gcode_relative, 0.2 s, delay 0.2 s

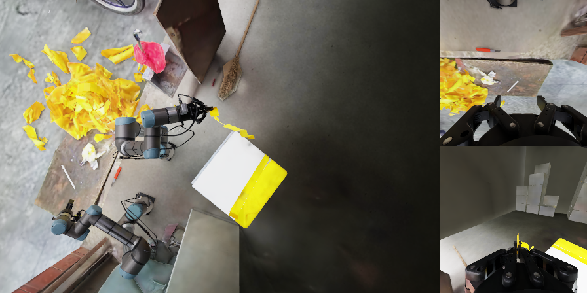R -338 -585 1059, -75 -53 -40, -58 82 0, 4. L 375 314 612, 46 2 -89, -2 100 1, 88. Camera -464 -387 2109, 1 -4 -100, -94 -35 0

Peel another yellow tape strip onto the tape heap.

T1 G91 G1 X-0.8 Y0.2 Z0.5 A0.0 B0.0 C0.0 S0.2
T2 G91 G1 X0.0 Y0.0 Z0.0 A0.0 B0.0 C0.0 S87.6
